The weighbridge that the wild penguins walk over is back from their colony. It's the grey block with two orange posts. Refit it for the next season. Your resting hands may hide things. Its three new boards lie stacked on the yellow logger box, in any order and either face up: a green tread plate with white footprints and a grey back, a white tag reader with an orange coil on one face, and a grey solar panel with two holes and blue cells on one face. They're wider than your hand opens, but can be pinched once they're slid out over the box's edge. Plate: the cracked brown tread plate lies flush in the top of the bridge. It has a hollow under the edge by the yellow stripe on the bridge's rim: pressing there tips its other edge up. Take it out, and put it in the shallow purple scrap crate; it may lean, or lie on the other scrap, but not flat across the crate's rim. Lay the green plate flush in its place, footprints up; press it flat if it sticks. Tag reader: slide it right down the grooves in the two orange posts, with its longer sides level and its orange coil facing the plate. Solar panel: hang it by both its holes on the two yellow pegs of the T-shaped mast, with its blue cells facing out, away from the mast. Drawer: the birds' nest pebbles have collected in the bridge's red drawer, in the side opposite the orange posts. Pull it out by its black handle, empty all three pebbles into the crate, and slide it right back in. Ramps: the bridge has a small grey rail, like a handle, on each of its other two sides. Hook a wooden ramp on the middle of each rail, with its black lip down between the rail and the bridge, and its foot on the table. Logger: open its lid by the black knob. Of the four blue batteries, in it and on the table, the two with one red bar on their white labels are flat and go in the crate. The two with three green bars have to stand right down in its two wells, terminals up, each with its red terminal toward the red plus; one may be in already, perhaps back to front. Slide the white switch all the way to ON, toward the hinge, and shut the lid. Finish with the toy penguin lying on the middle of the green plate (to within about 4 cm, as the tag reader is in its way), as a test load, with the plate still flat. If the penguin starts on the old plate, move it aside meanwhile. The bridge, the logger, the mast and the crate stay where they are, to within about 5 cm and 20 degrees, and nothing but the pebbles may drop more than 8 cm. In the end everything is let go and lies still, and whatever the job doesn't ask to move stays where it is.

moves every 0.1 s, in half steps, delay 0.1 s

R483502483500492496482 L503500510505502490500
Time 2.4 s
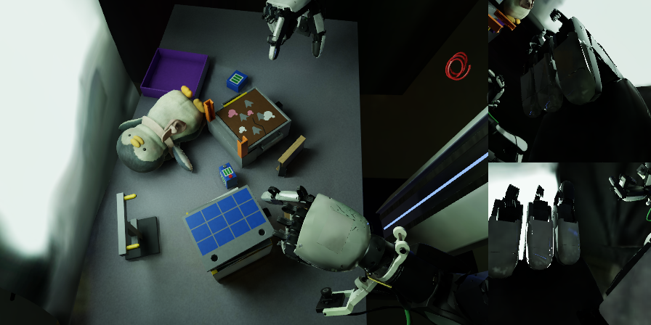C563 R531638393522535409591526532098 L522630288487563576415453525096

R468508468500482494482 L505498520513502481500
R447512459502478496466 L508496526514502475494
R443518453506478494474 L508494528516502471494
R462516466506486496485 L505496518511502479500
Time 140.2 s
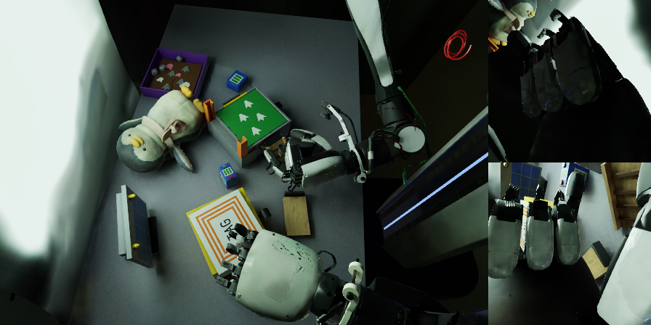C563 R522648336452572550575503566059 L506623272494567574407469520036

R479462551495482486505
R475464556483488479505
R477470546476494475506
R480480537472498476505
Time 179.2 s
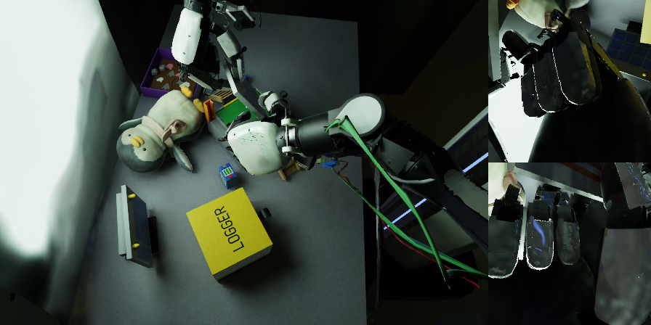C563 R497617352560538430577448537008 L505619335466507594422554468024

R493488488494480530496 L513504479490516503505
R493486488494480532496 L513510491488524505505
R491488489496482532496 L516512493486530505505
R489490489496484534496 L515514487486530505506
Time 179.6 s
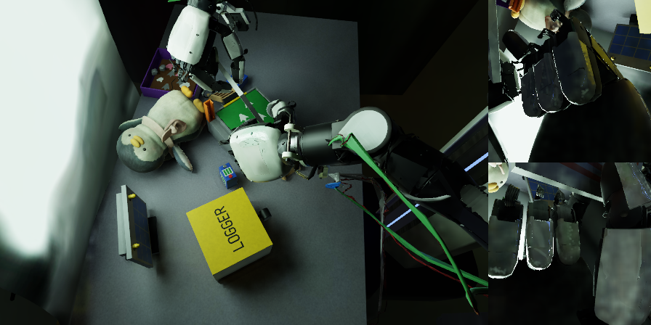C563 R496616350561550438579465550008 L509620332481515597417550476025

R489492487496484536496 L515514485486530507506
R487496487498488536496 L515516485487530509506
R485500487498490534496 L515516485489528509506
R483502491498492532496 L515518483487530509506
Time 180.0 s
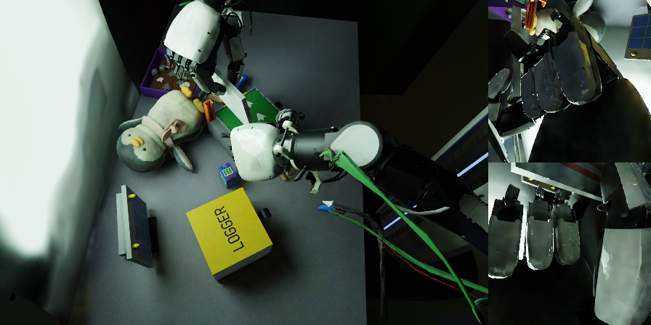C563 R493614347553564444579487560008 L512624330502526597410542491027

R488504493498494526496 L515518483487530511506
R492502498499498514496 L515516483489528511506
L515518481487528513506
L513516481487528513507
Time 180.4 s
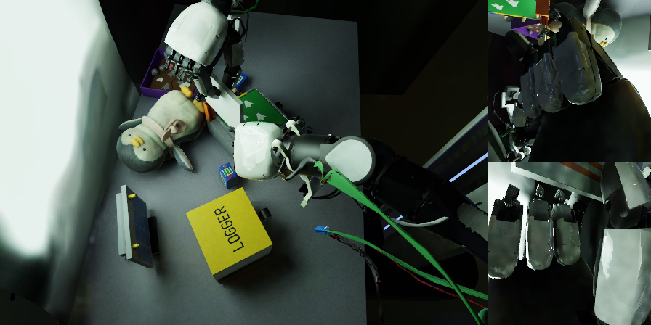C563 R491615345545571446577499563008 L516628328522537590406534508029

L513518479487528515506
L513516481489526515506
L513520479487528515506
L511518479489526517506
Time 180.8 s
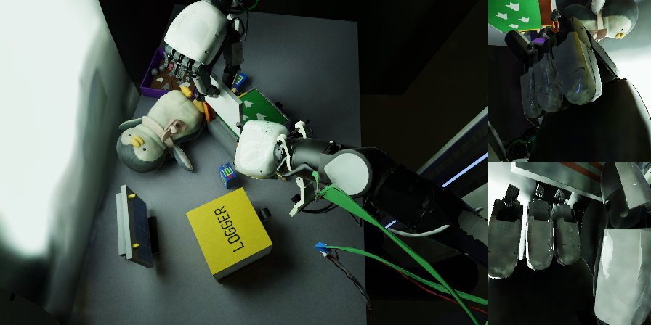C563 R491615345545571445578499563008 L519632324536551578407525526031

L509518481489524517506
L509520477485526519507
L509518479487524519506
L509518481489524519506
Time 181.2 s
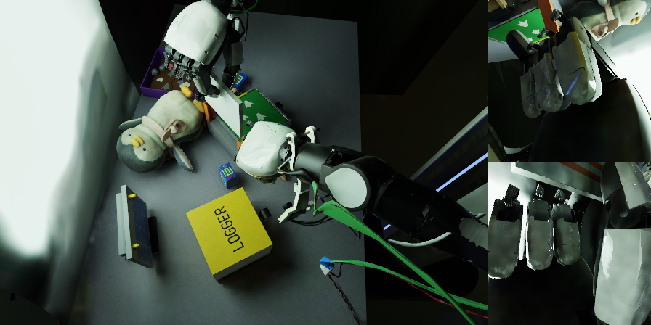C563 R491615345545571445578499563008 L520636320542564565411516542033

L509520477485524521506
L507520478485524523507
L507520478484524525506
L505522478484522525507
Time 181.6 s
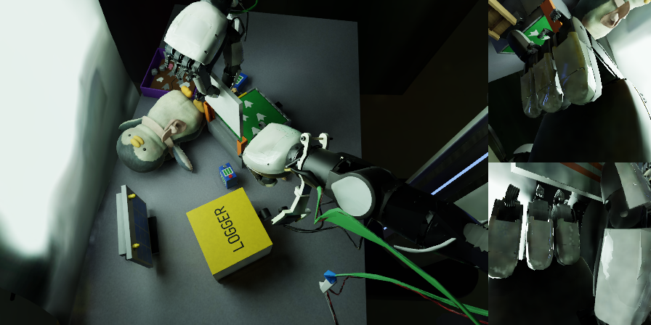C563 R491615345545571445578499563008 L521640316541576550418507556035

L505520480486520525506
L507518482487516523506
L511518487489512519506
L509518485489512519507
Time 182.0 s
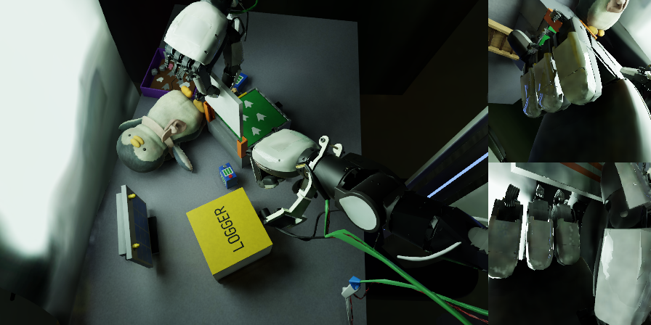C563 R491615345545571445578499563008 L520644311530590531429500570038

L505516484487514521506
L501516480484516525506
L499514480484516525506
L501514482483514523505
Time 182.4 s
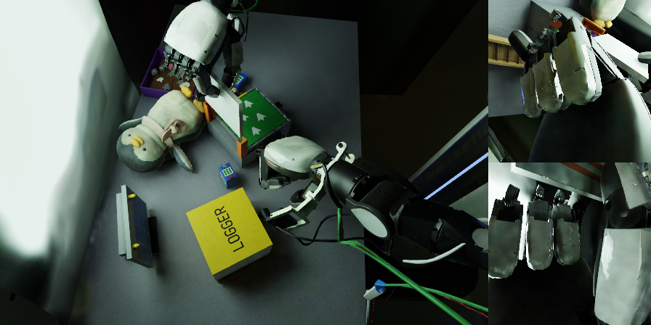C563 R491615345545571445578499563008 L520647308516597517438497578040

L499514482482514525505
L499514484482512525500
L501514488483512521500
L506512496491506511500
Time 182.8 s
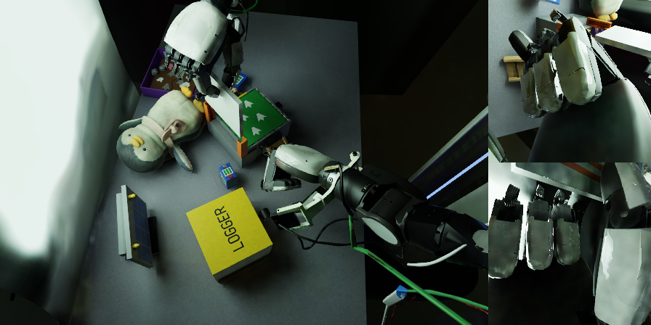C563 R491615345545571445578499563008 L518649303497600501447497585040

L502508494491506513500
L500506492489508517500
L502508492489508515500
L502510492489506515500
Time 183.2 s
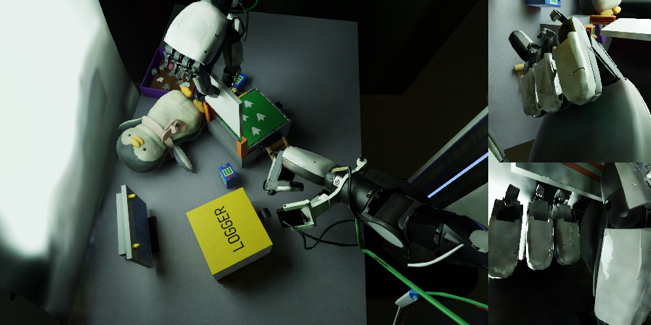C563 R491615345545571445578499563008 L518650301485599493453499588041

L498508492489506517500
L502508498495502508500
L504504502
hold
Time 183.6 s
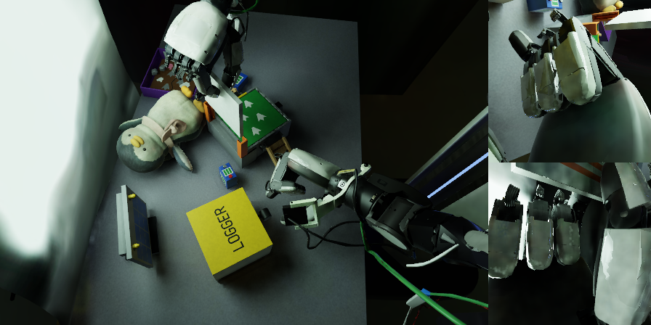C563 R491615345545571445578499563008 L517651300476596488455500590041

hold
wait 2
R502504498
R504508498
R504512498500500502496
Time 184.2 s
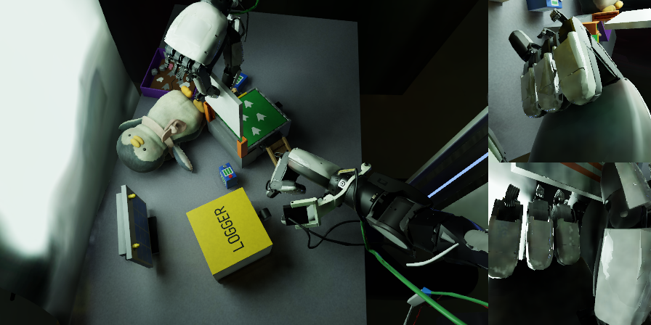C563 R491615345545571445578499563008 L517651300476596488455500589041

R504512500
R502512500
R500514500
R500510500
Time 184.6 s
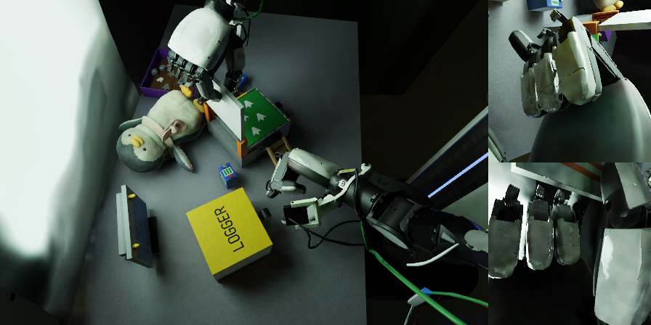C563 R491618345544571446578500563008 L517651300476596488455500589041

R500510500
R500512500
R500510500
R500504498
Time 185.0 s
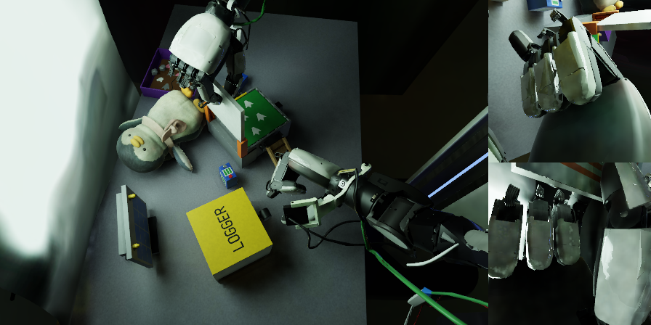C563 R491620345544571445578500563008 L517651300476596488455500589041

R500502498
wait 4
R500516502
R500532500
R500526500
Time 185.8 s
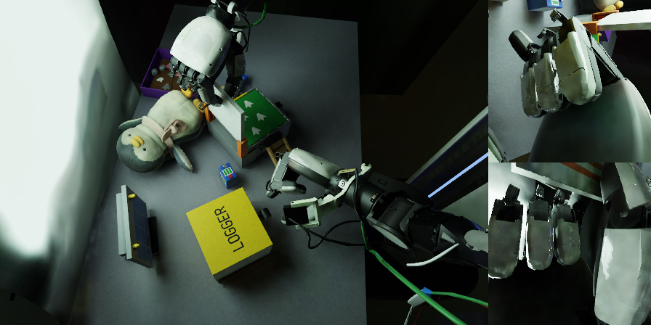C563 R491622345544571445578500563008 L517651300476596488455500589041

R498522500
R498524500
R498526500
R498516500
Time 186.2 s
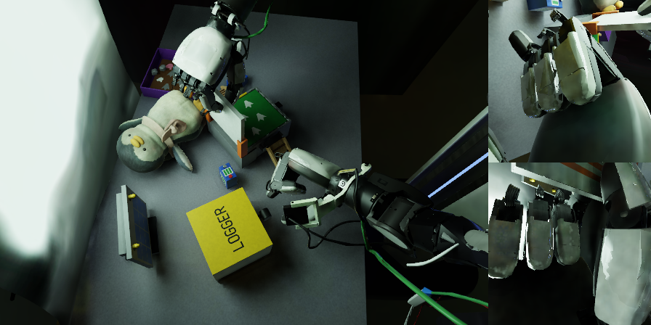C563 R491627345544571445578500563008 L517651300476596488455500589041

R498512500
R498514500
R498516500
R498514500
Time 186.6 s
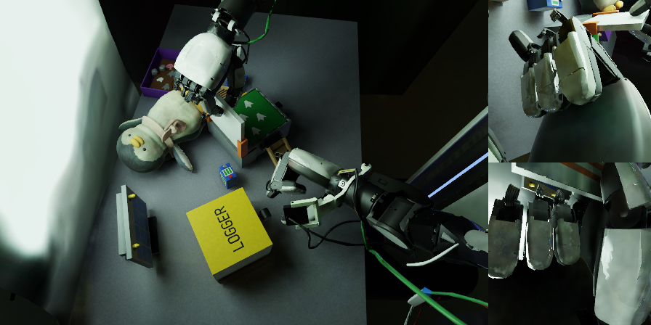C563 R491630345544571445578500563008 L517651300476596488455500589041

R498514500
R498512500
R498506500
hold
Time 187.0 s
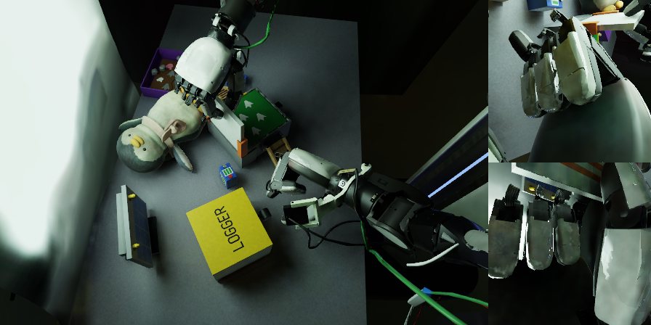C563 R491632345544571445578500563008 L517651300476596488455500589041

R500504500
R500504500
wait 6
R500502502502500500524
R500502502502500500524
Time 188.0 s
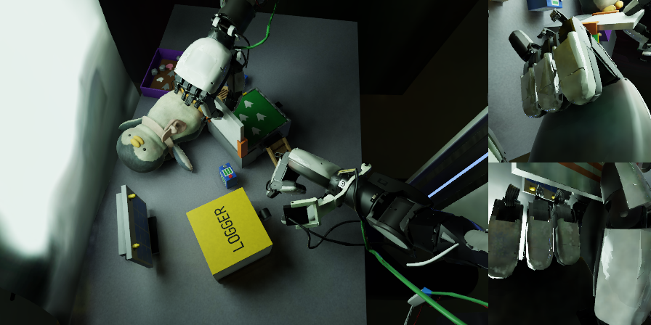C563 R491632345544571445578500562008 L517651300476596488455500589041

R500502502502498502517
R500494498498498500511
R500492498498500500508
R500494498500500500506
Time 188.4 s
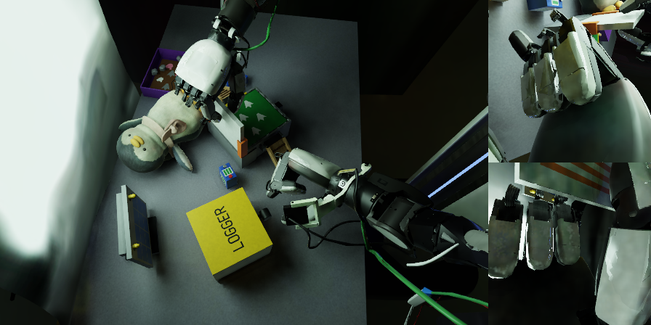C563 R491633345544572446578500563020 L517651300476596488455500589041

R500498500500500500505
R498498500500500500505
hold
R500478500
R500458498
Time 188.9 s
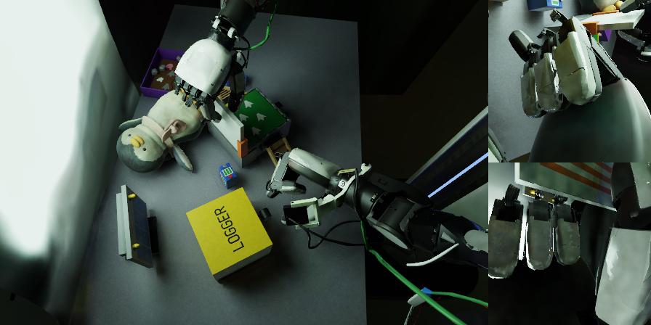C563 R491633345544571446578499562022 L517651300476596488455500589041

R496448500
R498450504
R498472506
R500492504
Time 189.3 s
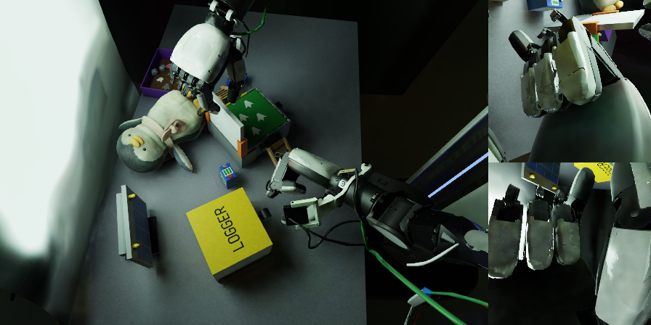C563 R491623344544571445578500563022 L517651300476596488455500589041

hold
R502502502
R502502502
R502502502
hold
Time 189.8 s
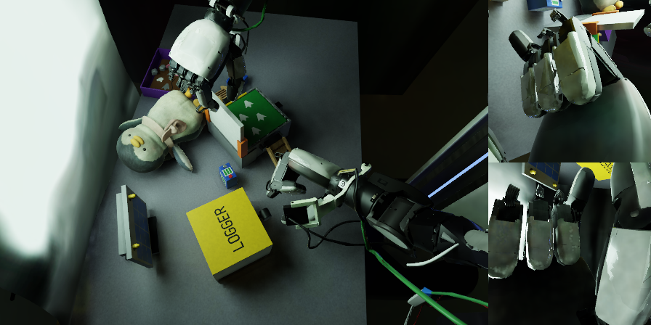C563 R491622344544572446578500563022 L517651300476596488455500589041

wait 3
L490506495
L481512489
L475514488
L479512489
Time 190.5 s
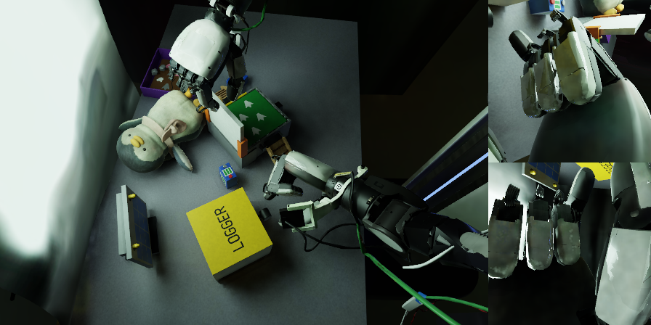C563 R491622345544572446578500563022 L515652299477597488455500589041

L484510493
L490508497
L490508497
L490508497
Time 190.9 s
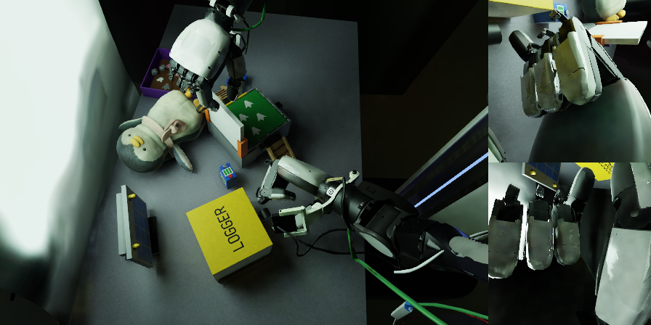C563 R491622345544572446578500563022 L513654298476596488455500589041

L488508493
L488506495
L492504497
L494504498
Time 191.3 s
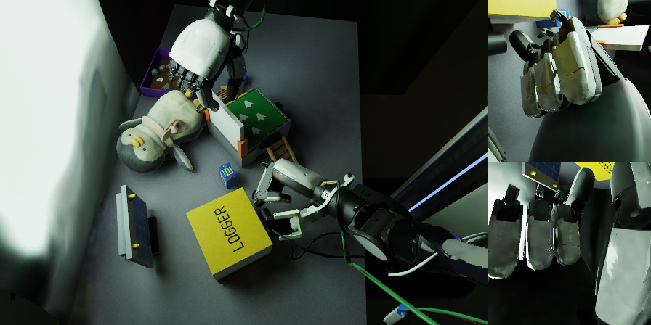C563 R491622345544572446578500563022 L511655297476596488455500589041

L496502500500500500460
L498502500500500500460
L500502500500500500473
L500502500500500500484
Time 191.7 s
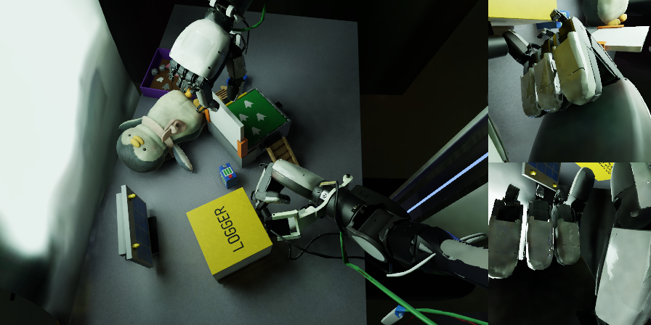C563 R491622345544572446578500563022 L510655297476596488455500589020

L500502500500500500484
L500500500500500500484
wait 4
L496468498496500506490
L492438497495500512490
L479414489493500516490
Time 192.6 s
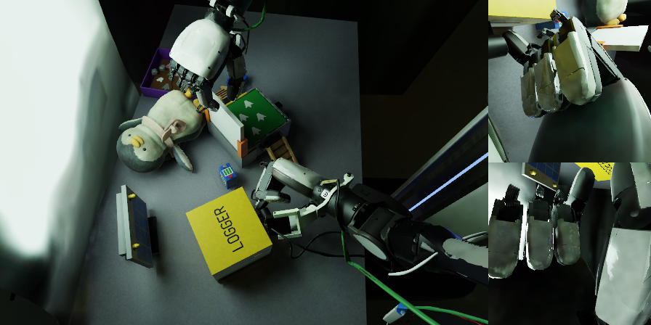C563 R491622345544572446578500563022 L510653297474596486455501589020

L469404482491500519490
L454404475491498521490
L444408469491498523490
L432418464490500525490
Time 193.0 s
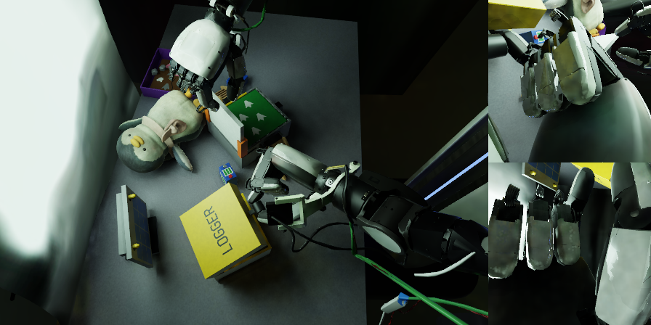C563 R491622345544572446578500563022 L505637294465592481455501590020

L421424457490500525490
L421444457489498523490
L429462460491498519490
L444476469495498512490
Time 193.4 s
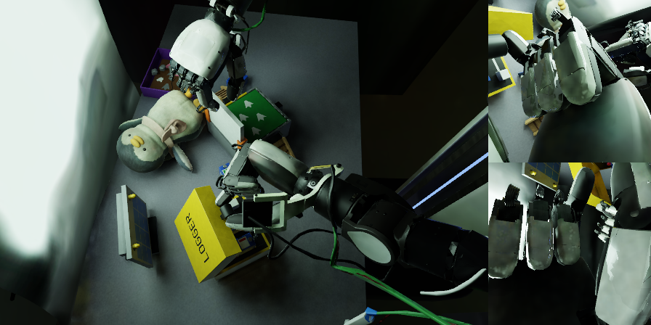C563 R491622345544572446578500563022 L491624287451584476456500590020

L442484468493498512490
L436490464491498515490
L446494471493500510490
L454498475495500508490
